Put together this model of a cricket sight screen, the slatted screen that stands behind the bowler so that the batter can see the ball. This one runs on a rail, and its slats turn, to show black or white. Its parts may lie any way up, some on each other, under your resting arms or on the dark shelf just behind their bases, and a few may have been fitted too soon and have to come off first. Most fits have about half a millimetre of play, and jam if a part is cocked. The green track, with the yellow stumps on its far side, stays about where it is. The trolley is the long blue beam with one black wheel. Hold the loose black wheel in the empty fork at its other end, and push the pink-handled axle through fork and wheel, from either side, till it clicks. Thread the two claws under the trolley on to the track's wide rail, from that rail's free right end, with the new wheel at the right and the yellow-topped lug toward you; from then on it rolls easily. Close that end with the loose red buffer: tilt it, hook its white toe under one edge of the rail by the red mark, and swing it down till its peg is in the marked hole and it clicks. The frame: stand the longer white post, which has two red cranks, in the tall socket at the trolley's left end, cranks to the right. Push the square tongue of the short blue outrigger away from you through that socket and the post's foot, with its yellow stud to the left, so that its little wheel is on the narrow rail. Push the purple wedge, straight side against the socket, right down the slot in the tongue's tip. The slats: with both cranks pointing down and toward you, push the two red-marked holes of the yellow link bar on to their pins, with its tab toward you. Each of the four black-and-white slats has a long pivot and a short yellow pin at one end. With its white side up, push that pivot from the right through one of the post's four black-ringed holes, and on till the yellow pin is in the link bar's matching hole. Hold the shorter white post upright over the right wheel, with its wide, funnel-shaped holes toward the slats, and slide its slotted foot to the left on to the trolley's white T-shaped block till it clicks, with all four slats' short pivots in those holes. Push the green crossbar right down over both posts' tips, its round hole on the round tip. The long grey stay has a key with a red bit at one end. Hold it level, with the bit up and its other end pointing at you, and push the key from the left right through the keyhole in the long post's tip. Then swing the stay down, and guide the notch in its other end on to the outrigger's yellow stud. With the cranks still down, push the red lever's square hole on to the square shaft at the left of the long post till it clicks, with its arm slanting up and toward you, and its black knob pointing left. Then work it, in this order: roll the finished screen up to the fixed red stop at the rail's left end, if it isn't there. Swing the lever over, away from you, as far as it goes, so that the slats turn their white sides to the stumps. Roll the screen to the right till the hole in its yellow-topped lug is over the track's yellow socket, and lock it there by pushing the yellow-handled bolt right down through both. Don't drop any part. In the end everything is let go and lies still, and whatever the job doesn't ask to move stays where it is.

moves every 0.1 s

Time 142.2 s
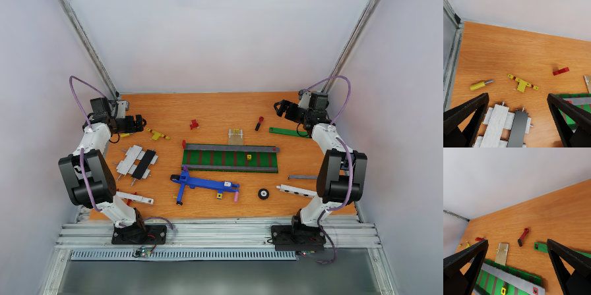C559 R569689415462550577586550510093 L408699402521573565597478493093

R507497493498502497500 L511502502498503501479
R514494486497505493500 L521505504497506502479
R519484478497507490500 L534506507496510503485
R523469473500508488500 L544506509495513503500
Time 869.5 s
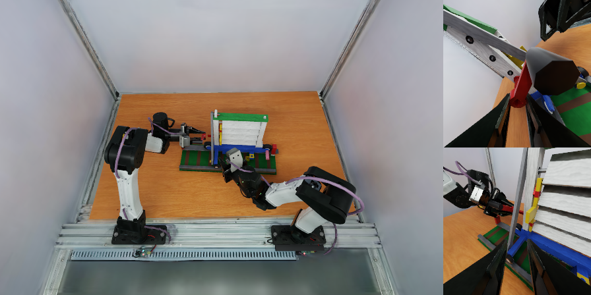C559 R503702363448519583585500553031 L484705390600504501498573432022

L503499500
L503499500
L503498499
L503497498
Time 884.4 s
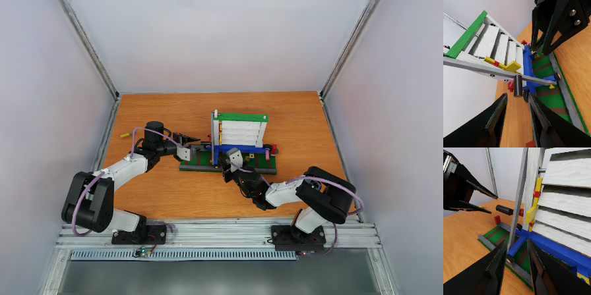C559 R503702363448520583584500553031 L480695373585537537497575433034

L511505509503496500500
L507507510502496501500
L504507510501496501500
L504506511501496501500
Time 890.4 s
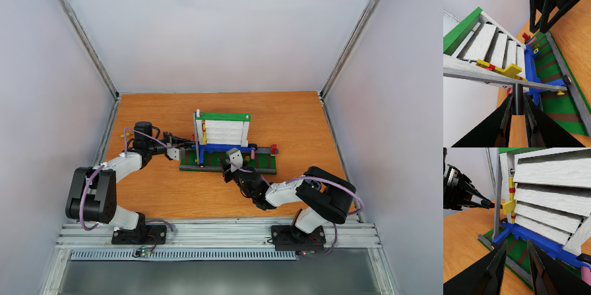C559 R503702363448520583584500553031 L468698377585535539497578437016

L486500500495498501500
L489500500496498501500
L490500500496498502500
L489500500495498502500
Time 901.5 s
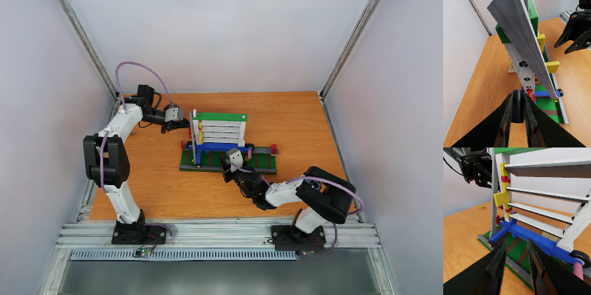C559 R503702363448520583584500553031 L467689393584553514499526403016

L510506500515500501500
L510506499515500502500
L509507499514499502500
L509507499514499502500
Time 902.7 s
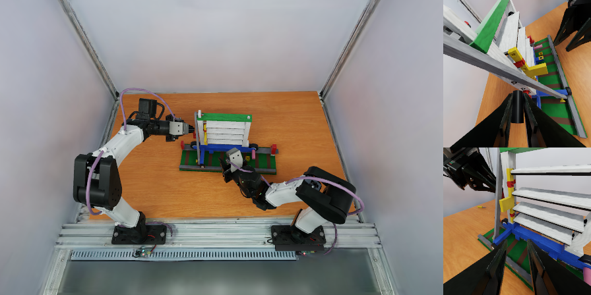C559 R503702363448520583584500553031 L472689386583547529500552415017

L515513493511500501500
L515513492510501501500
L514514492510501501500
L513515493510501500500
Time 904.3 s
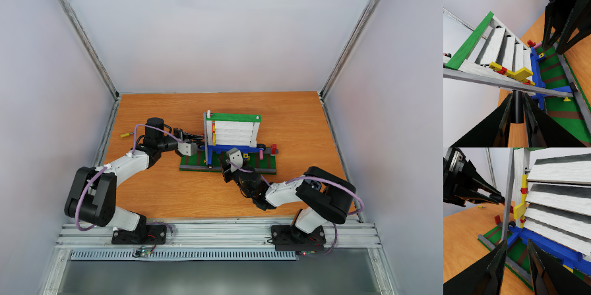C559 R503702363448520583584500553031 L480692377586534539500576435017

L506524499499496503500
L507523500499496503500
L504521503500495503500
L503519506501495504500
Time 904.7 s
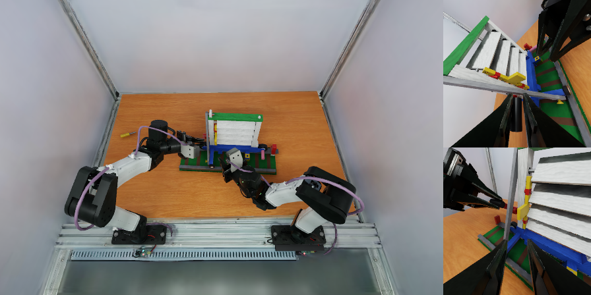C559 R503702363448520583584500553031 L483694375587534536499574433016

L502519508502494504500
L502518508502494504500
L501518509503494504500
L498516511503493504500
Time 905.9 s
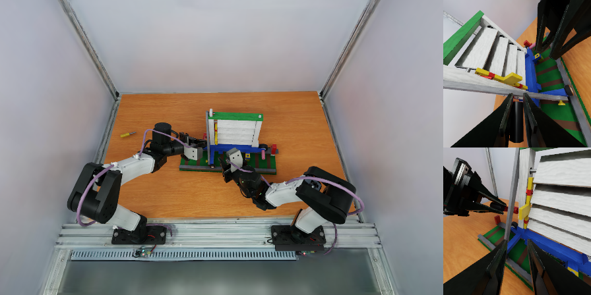C559 R503702363448520583584500553031 L485697376585535539500575434016

L496505503500497502500
L497505501
L498505500
L498505500
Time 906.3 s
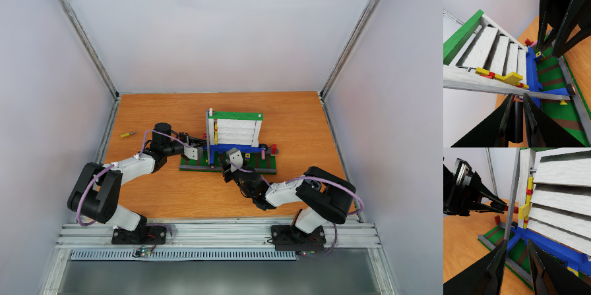C559 R503702363448520583584500553031 L485697376585535541500576435016

L498505500
L498505499
L498505499
L499505498
L499504498
L499504498
L499503499
L499503499
L499503499
L499503499
L499503499
L500502499
L500502499
L500502499
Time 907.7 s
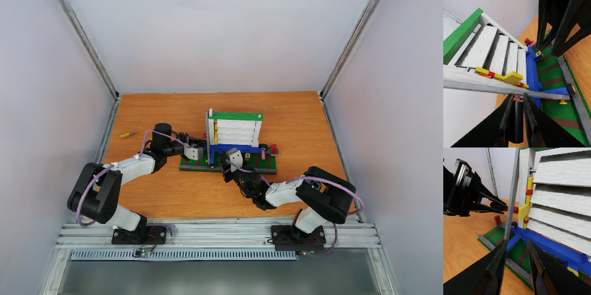C559 R503702363448520583584500553031 L485698376584535541500576435016

L500502499
L500502500
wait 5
L499502500499500500514
L500502500499500500511
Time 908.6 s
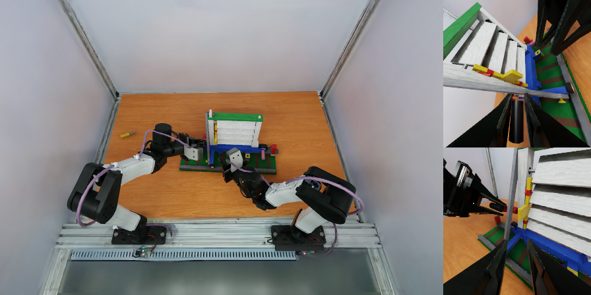C559 R503702363448520583584500553031 L484699376583537542499575434024

L501499499500501500507
L503494500501502498500
L503494499501503498500
L503493499501503498500
L496494498501503498500
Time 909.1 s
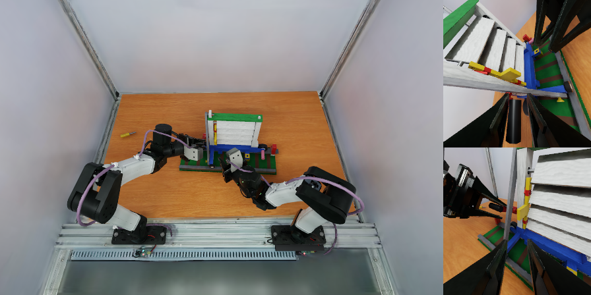C559 R503702363448520583584500553031 L484700376582538542499575433028

L488494496501504499500
L482493496501503499500
L478493495
L478492493
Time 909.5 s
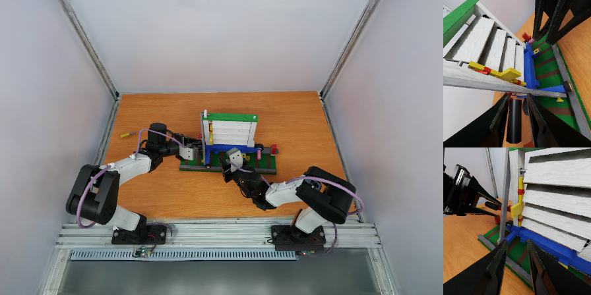C559 R503702363448520583584500553031 L478700376582539541499574433028

L478491492501503499500
L480491491501503498500
L481490491502504498500
L487489488502506498500
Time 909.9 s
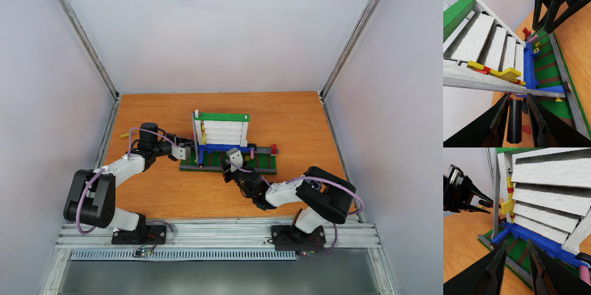C559 R503702363448520583584500553031 L472700376581540543500573432028

L490489484502508498500
L491485483503511496500
L490482482504514495500
L488480494506516492500
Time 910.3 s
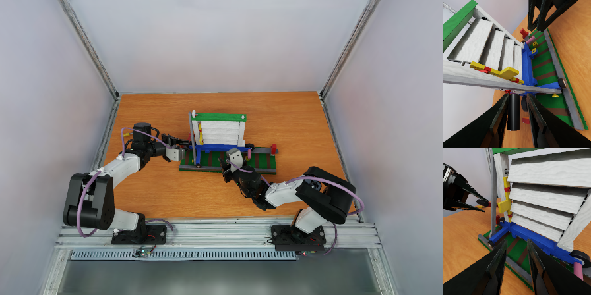C559 R503702363448520583584500553031 L466699375583540540497574433028

L487477505508517489500
L494484521509517487500
L500489531511516486500
L506488533513515487500
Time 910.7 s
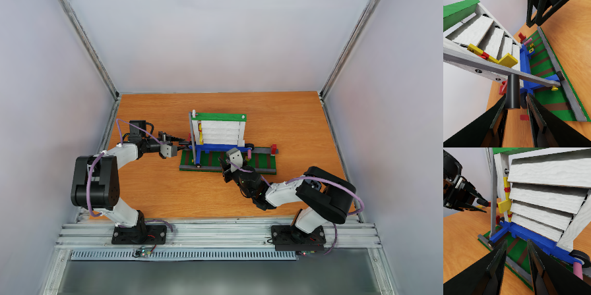C559 R503702363448520583584500553031 L463704380589535529496570428028

L513484529515513488500
L516478524517511489500
L518474519518510490500
L518473518517509491500
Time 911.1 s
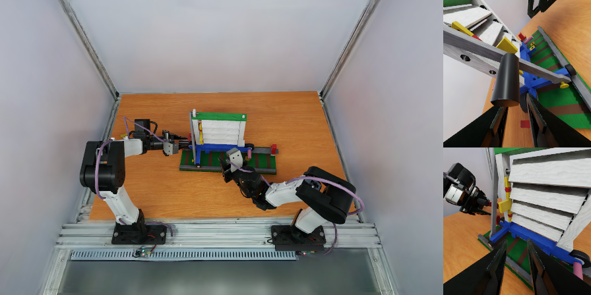C559 R503702363448520583584500553031 L464710385592531525496570429028

L517471515516508491500
L516470512515507492500
L516469508514507492500
L516470506513507493500
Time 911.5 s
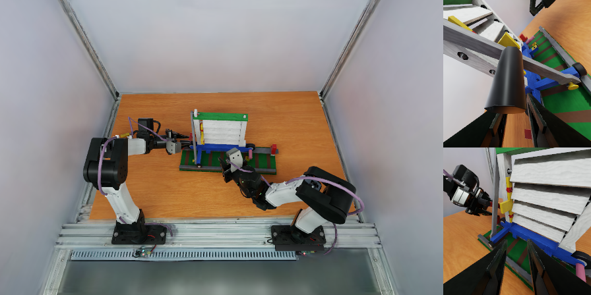C559 R503702363448520583584500553031 L467710387593528524496572430028

L517473504512507493500
L517475503511507493500
L515476502511507493500
L512475502511506494500
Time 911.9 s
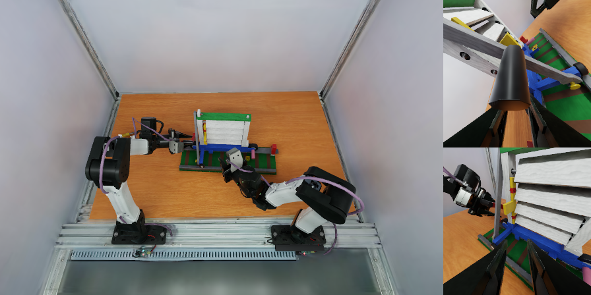C559 R503702363448520583584500553031 L470710387594527523496572431028

L509475501511506494500
L508475501511506494500
L507476501511506495500
L507476500510506495500
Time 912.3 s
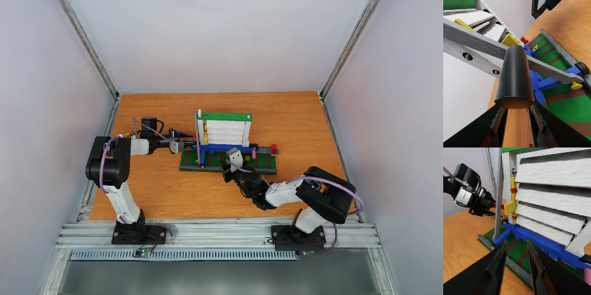C559 R503702363448520583584500553031 L471709388594526522496573432028

L507478500510505495500
L506479501509504496500
L504482502508503497500
L501487503505501498500
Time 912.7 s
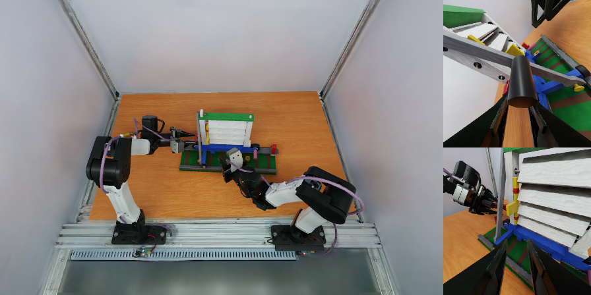C559 R503702363448520583584500553031 L472706387596521520496576436028

L499491503504500499500
L499493504
L499495503
L498499503
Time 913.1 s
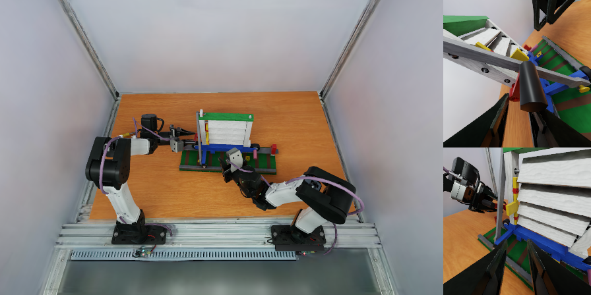C559 R503702363448520583584500553031 L473703387596519519497579439028

L498501502
L498503502
L499503501
L499503501
L499503501
L499503501
L499503501
L500503501
L499503501
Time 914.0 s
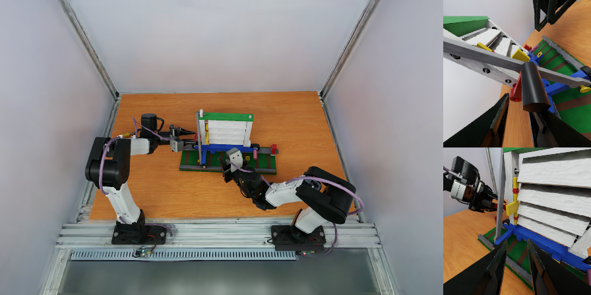C559 R503702363448520583584500553031 L473703388596519520497579439028

L500503500
L500502500
hold
hold
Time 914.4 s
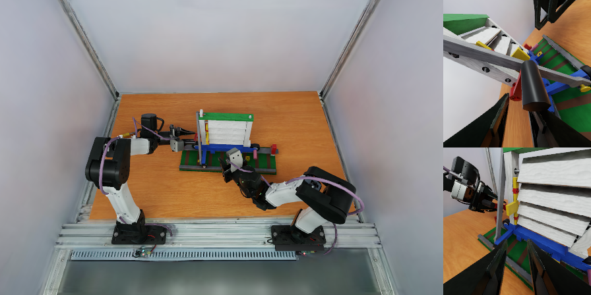C559 R503702363448520583584500553031 L473703388596520520497579439028

hold
L500501500499500500509
L500501500499500500509
L500501500499500500506
hold
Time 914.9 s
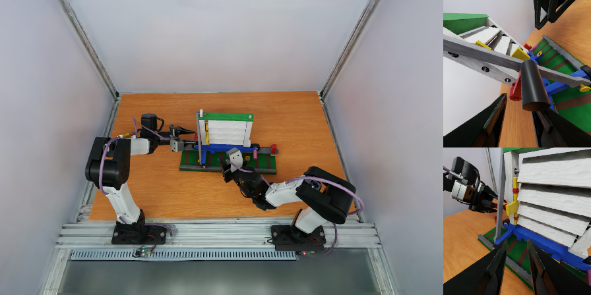C559 R503702363448520583584500553031 L473704388596520520497579438036

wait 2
L502501502
L504502504
L506503506
L507504507
L509506506500501500500
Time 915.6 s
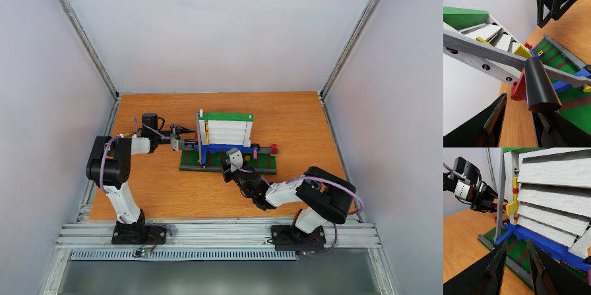C559 R503702363448520583584500553031 L473704389596520520497578437036

L510505505
L507504504
L505502503
L503501502
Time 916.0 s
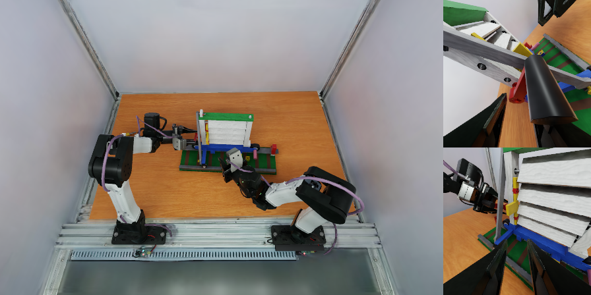C559 R503702363448520583584500553031 L475705390596520520497577436036

L503501502
L503501502
L503501501
L503501501
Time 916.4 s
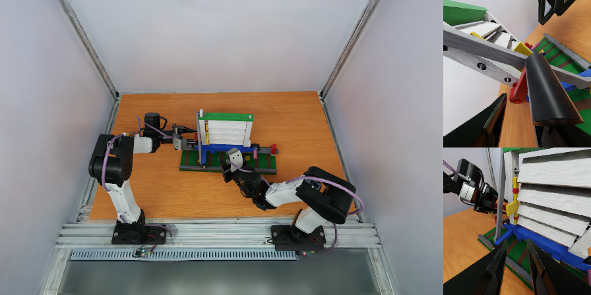C559 R503702363448520583584500553031 L475705390596520520497578437036

L502501501
hold
hold
hold
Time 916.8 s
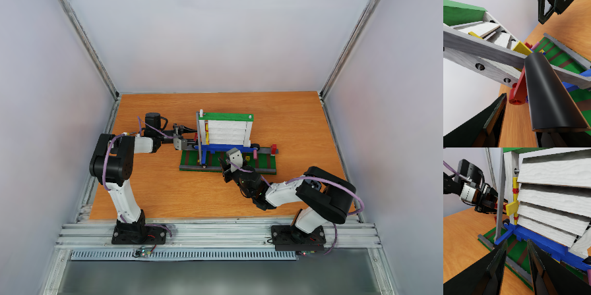C559 R503702363448520583584500553031 L475705390596520520497578438036

hold
L500500500499500500474
L500500499499500500474
L500500499499500500482
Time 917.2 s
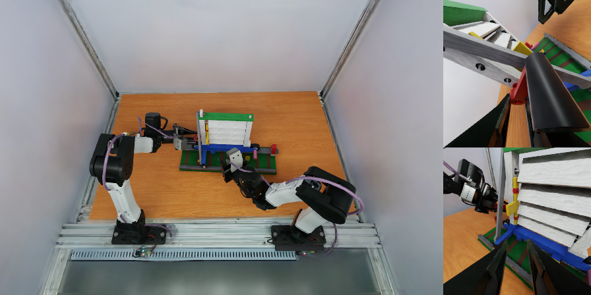C559 R503702363448520583584500553031 L475705390596520520497578438022

L500500499499500500489
L500500499499500500489
L500500499499500500489
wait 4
L505499501501500500490
L509498502502499500490
L515498502503499500490
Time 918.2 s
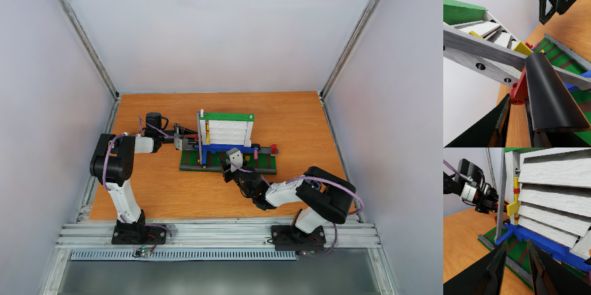C559 R503702363448520583584500553031 L477705390596520520497578437022

L518498502505499499490
L519498501506499499490
L519498501507499499490
L519498500506499499490
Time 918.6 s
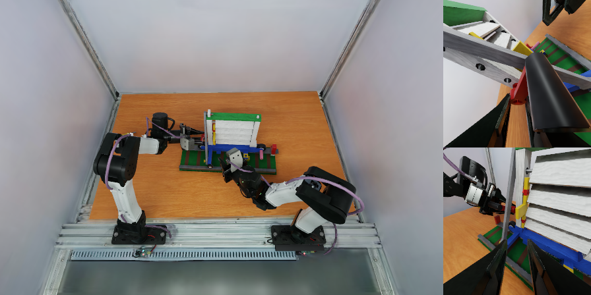C559 R503702363448520583584500553031 L483705390596520520496578438022

L519499499506499499490
L515499499505499499490
L511499499504499499490
L508499500503499499490
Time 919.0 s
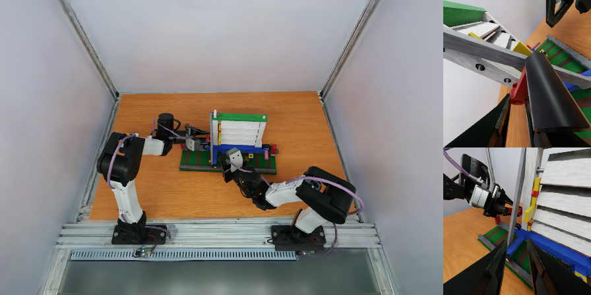C559 R503702363448520583584500553031 L488705390596520520496579439022

L506499500503499499490
L507499500503500499490
L508499500503500499490
L508499500503500499490
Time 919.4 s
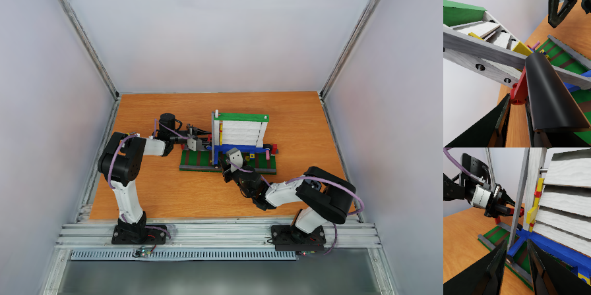C559 R503702363448520583584500553031 L490705390596520520496579438022

L509499500503500499490
L510499499504500499490
L512499499504501499490
L513499498504501499490
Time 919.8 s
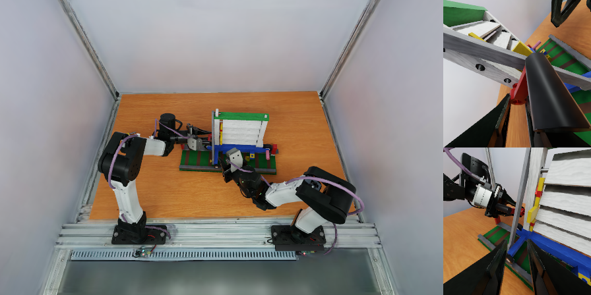C559 R503702363448520583584500553031 L490705390596520521497578437022

L515499498505501499490
L517499497505501499490
L519499497505502499490
L518499496506502499490
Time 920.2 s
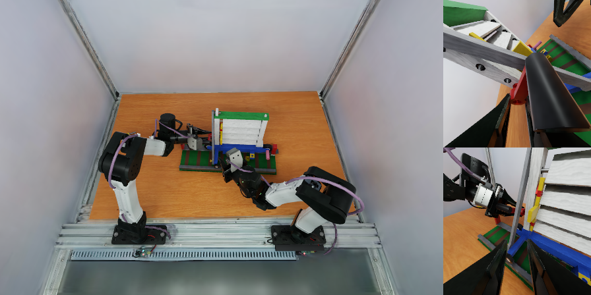C559 R503702363448520583584500553031 L490705391596520522498577436022

L518498495506503499490
L518499495506503500490
L518498495506503500490
L518499495506503500490
L518498495506503500490
L518498495506503500490
L518498495506503500490
L518498495506503500490
L519498495506503500490
L518498495506503500490
L518498495506503500490
L518498495506503500490
L516499495505503500490
L513500496503503500490
L512500496502503500490
L510501496
L509502497500502500490
L507502497
L506502497499502500490
L504502497498503500490
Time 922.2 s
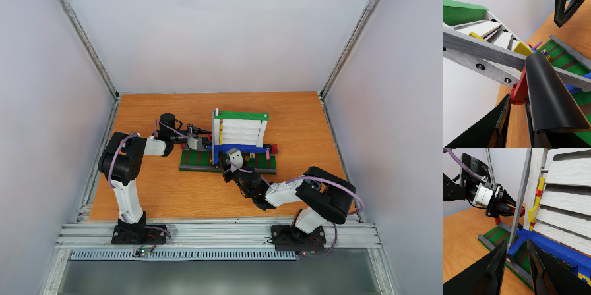C559 R503702363448520583584500553031 L490705391596520521498577436022

L503503497497503500490
L501503497497503500490
L500503498497502500490
L498503498497502500490
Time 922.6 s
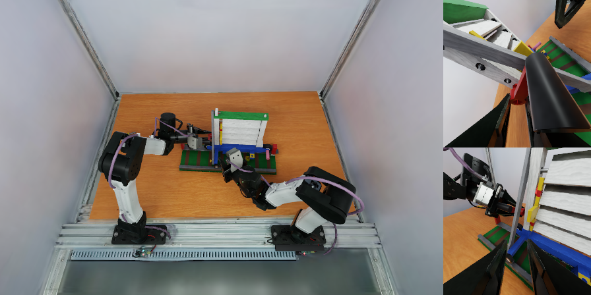C559 R503702363448520583584500553031 L490705391596521520498575434022

L498503499
L498502499
L498502499
L498502499
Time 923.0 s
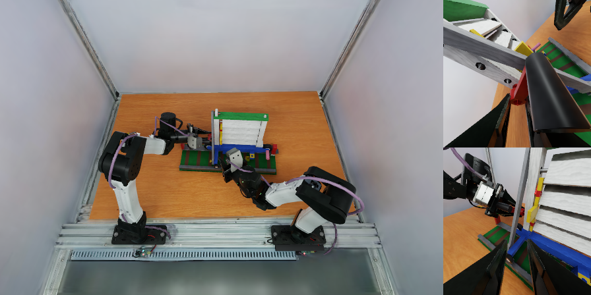C559 R503702363448520583584500553031 L490705390596521519497574433022

L498502500
L498502500
L498502500
L499502499
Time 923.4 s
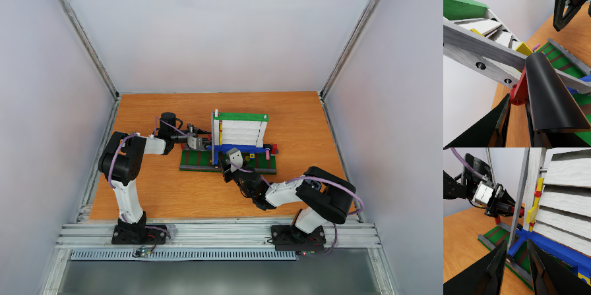C559 R503702363448520583584500553031 L490705390596521518497573432022

L500502499
L500502500
L500502500
L500502500
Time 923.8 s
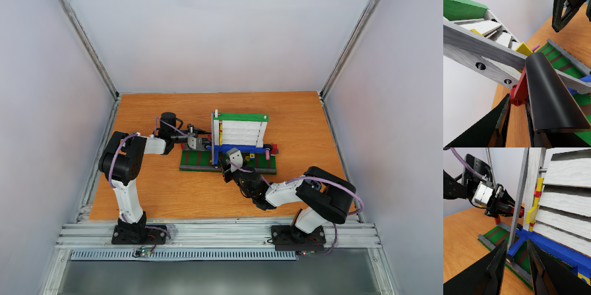C559 R503702363448520583584500553031 L490705390596521517497574432022

L499502500
L499502500
hold
L499502500
L502502499
L504501498
L506501498
L506501498
L506501499
L508501498
L509501498
